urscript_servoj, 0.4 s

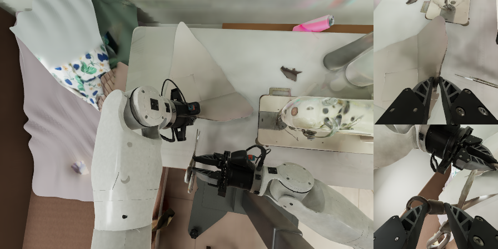R joints -64 -102 28 -66 62 20 10, 303 393 115, 11 99 -12, 63 -17 -76, 37. L joints 13 -25 3 -57 -28 -4 -73, 456 412 69, 10 -41 -91, -98 -20 -1, 10. Camera 380 379 599, 9 9 -99, 7 -99 -9
servoj([-1.1143, -1.7883, 0.4832, -1.1516, 1.0792, 0.3518, 0.1756]) # right
rq_move(142) # right
servoj([0.2282, -0.4333, 0.0468, -0.9967, -0.4858, -0.0747, -1.2677]) # left
rq_move(223) # left

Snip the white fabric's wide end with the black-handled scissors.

servoj([-1.0653, -1.8546, 0.5279, -1.0250, 1.0676, 0.3108, 0.1325]) # right
rq_move(255) # right
rq_move(255) # left
